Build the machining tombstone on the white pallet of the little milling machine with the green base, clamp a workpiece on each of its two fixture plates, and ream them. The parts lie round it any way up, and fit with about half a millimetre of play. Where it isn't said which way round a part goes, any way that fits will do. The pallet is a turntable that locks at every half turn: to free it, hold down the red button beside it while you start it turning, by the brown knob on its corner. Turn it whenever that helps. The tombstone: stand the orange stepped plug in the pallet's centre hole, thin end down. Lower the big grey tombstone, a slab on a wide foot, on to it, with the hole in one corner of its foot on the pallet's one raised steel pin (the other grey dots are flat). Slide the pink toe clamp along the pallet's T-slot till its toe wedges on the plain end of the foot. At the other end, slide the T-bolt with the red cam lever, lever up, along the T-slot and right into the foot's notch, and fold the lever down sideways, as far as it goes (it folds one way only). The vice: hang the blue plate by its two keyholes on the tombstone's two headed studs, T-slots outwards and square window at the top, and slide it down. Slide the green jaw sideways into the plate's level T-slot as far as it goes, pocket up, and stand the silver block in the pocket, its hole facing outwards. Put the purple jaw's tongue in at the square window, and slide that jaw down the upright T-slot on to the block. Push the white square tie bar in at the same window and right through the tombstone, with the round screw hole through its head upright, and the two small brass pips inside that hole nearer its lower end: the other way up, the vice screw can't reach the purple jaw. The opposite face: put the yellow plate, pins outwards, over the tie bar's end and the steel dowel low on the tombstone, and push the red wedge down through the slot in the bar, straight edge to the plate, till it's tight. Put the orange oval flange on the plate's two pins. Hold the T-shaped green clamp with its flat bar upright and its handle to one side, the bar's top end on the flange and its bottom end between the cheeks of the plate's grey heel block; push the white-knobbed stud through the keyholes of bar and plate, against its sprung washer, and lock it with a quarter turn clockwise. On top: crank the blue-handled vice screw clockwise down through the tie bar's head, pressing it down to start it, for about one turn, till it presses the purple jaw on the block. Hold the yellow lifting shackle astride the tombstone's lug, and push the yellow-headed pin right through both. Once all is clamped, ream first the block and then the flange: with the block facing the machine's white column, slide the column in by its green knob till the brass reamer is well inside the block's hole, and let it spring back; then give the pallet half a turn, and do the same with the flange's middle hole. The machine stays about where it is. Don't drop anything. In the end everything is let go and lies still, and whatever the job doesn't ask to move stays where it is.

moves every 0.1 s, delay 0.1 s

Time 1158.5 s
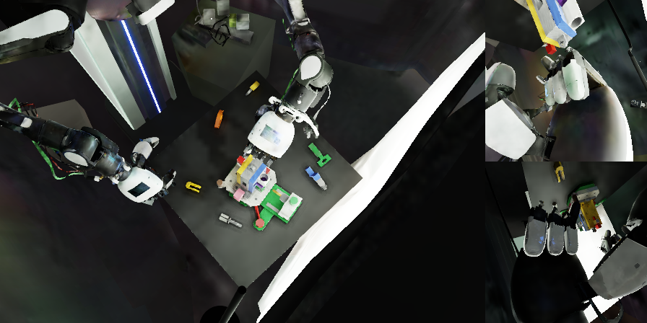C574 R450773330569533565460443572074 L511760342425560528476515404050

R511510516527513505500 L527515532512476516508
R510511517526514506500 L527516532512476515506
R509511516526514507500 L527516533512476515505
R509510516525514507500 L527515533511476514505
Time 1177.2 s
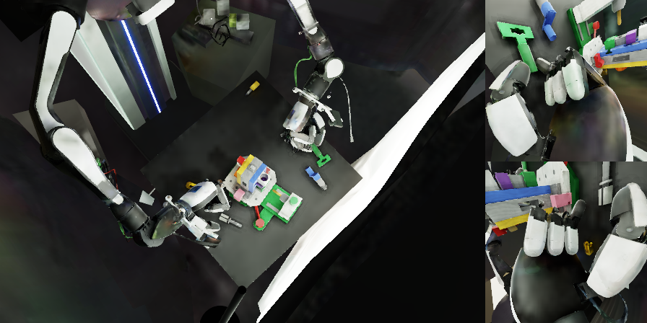C574 R487800295523597488457499410043 L554808348525592471423500436012

L493467502500497508492
L490460502500492515492
L485468504503488519492
L481477504505486521492
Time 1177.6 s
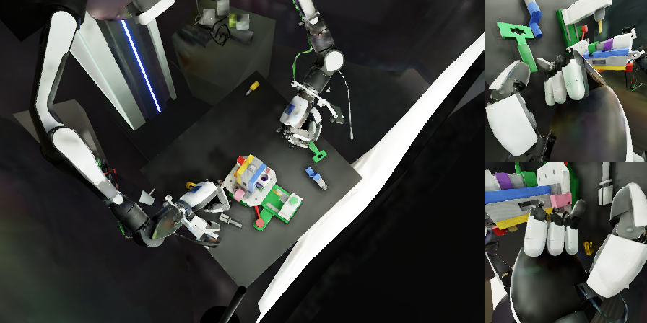C574 R487800295523597488457499410043 L550799349512596476428491431012

L479483505506485522492
L479485504507485523492
L480487504507485523492
L482487504507485522492
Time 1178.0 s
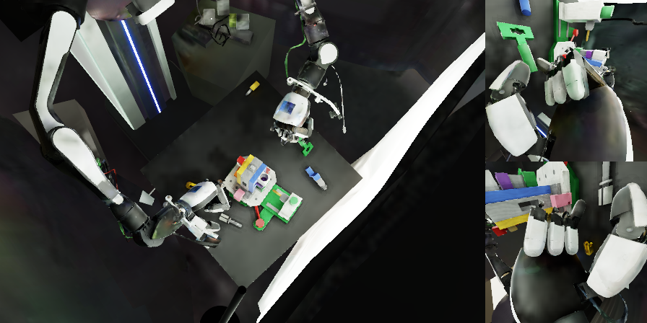C574 R487800295523597488457499410043 L540793351483598487449480416012

L481488504507485522492
L481488503507485522492
L480489504508485522492
L481490504508485522492
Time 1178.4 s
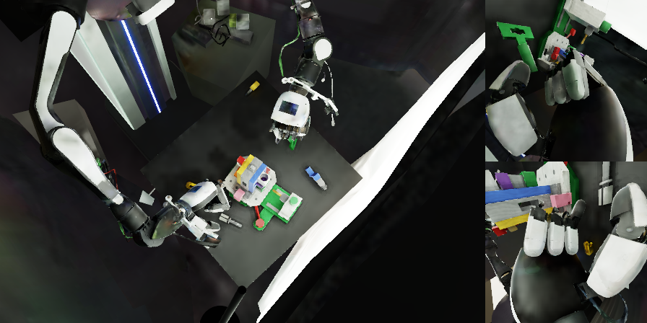C574 R487800295523597488457499410043 L531790354453588493476479405011

L481490503508485522492
L482491504508485522500
L482493504509485522500
L500500500500500500500
